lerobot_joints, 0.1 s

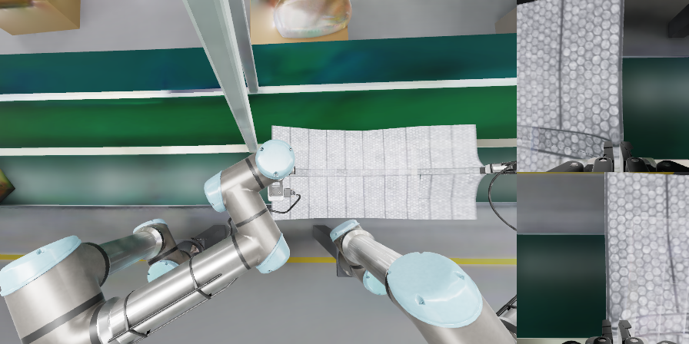R joints 33 -92 99 -97 -90 -57, 368 -712 282, 0 0 -100, 0 100 0, 9. L joints 28 -85 90 -96 -90 -62, 369 -16 289, 0 -1 -100, -1 100 -1, 9. Camera 306 2 985, 9 5 -99, -1 -100 -5
{"right_j1.pos": 32.9, "right_j2.pos": -92.3, "right_j3.pos": 98.7, "right_j4.pos": -96.7, "right_j5.pos": -90.0, "right_j6.pos": -57.1, "right_grip.pos": 10, "left_j1.pos": 28.4, "left_j2.pos": -85.0, "left_j3.pos": 90.4, "left_j4.pos": -95.8, "left_j5.pos": -90.2, "left_j6.pos": -61.7, "left_grip.pos": 10}

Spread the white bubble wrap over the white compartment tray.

{"right_j1.pos": 32.4, "right_j2.pos": -91.0, "right_j3.pos": 99.9, "right_j4.pos": -99.2, "right_j5.pos": -90.1, "right_j6.pos": -56.9, "right_grip.pos": 0, "left_j1.pos": 29.0, "left_j2.pos": -82.7, "left_j3.pos": 90.4, "left_j4.pos": -97.8, "left_j5.pos": -89.9, "left_j6.pos": -60.3, "left_grip.pos": 0}
